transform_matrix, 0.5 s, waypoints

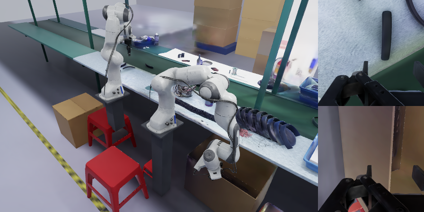R 68 -729 478, 48 -1 -87, 87 -1 48, 65. L 431 639 908, 0 0 -100, 54 84 0, 70. Camera -917 -1127 1675, 60 59 -54, 70 -71 0
right matrix: 0.011 0.875 0.485 0.068 1.000 -0.010 -0.005 -0.729 0.000 0.485 -0.875 0.478; gripper: 0.065
left matrix: -0.842 0.540 0.003 0.431 0.540 0.842 -0.004 0.639 -0.004 -0.002 -1.000 0.908; gripper: 0.070

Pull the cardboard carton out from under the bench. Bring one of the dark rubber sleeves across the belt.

right matrix: 0.003 0.868 0.497 0.110 1.000 -0.002 -0.001 -0.727 0.001 0.497 -0.868 0.407; gripper: 0.058
left matrix: -0.848 0.530 0.002 0.424 0.530 0.848 -0.003 0.652 -0.004 -0.001 -1.000 0.788; gripper: 0.062
